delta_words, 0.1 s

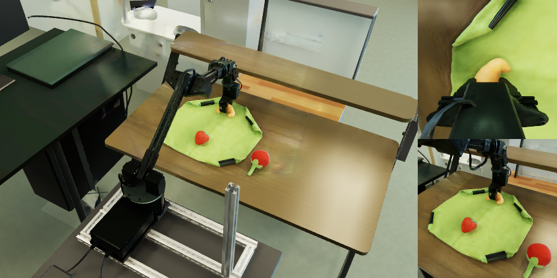R 59 835 1018, -1 100 0, -45 0 -89, 31. Camera 858, 0 70 72, 100 0 0

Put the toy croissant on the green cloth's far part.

R left 1 up 2 away 1 tipaway 0 close 31
